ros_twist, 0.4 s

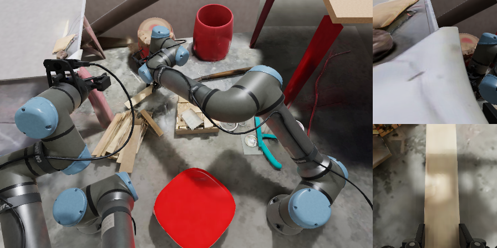R 610 199 38, -26 27 -93, 73 69 -1, 43. L 374 314 426, 84 -1 -54, 0 -100 2, 87. Camera -96 3 999, 46 1 -89, 1 -100 -1

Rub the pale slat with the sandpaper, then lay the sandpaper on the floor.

right_twist: {linear: {x: 0.012, y: -0.045, z: 0.029}, angular: {x: 0.00, y: 0.00, z: 0.00}}
right_gripper: {position: 0.003}
left_twist: {linear: {x: 0.000, y: 0.000, z: 0.000}, angular: {x: 0.00, y: 0.00, z: 0.00}}
left_gripper: {position: 0.088}
